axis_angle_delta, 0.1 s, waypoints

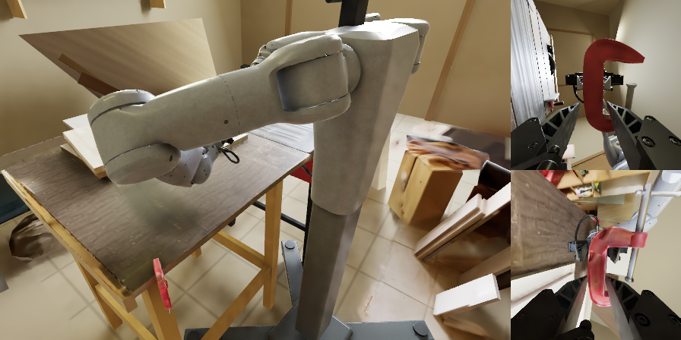R 360 37 176, -13 94 -33, -10 32 94, 24. L 323 36 172, 18 -93 31, -10 30 95, 42. Camera -249 600 475, 56 -61 -55, -74 -68 0

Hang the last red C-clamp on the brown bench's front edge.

right position: 0.0 0.0 0.0; rotation: 0.16 0.12 -0.98 0.3; gripper: 0.0
left position: 0.0 0.0 0.1; rotation: -0.16 -0.93 -0.33 0.2; gripper: 0.0
